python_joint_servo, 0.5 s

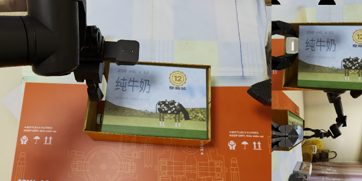R joints 13 -46 -11 -90 -51 -9 88, 373 -268 192, 17 99 2, 99 -17 0, 0. L joints 55 154 48 -109 70 50 -34, 413 115 114, 0 0 -100, -100 6 0, 52. Camera 160 -2 845, 31 2 -95, 1 -100 -2
right.servo_j([0.232, -0.799, -0.186, -1.562, -0.886, -0.161, 1.540])
right.gripper.move(0.000)
left.servo_j([0.966, 2.690, 0.833, -1.903, 1.223, 0.868, -0.589])
left.gripper.move(0.052)

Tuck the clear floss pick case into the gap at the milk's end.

left.servo_j([1.035, 2.698, 0.822, -1.881, 1.210, 0.852, -0.541])
left.gripper.move(0.010)
